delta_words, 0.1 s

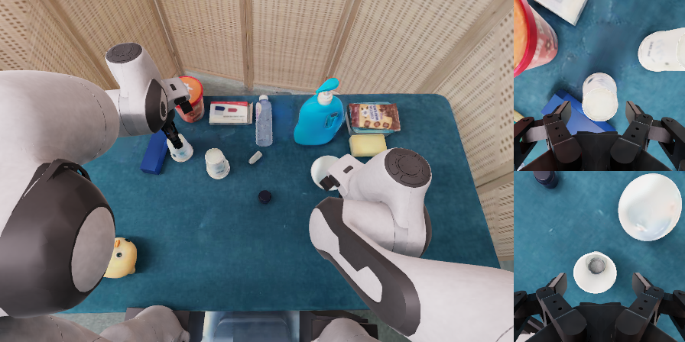R 215 710 171, -3 100 4, 78 0 62, 85. L -254 739 408, 1 100 -1, 50 -1 -87, 72. Camera 849, 0 93 37, 100 0 0

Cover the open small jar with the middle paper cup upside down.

R right 2 up 41 near 7 tipnear 1 cw 8 tipright 1 L left 1 down 4 near 4 ccw 1 tipleft 1
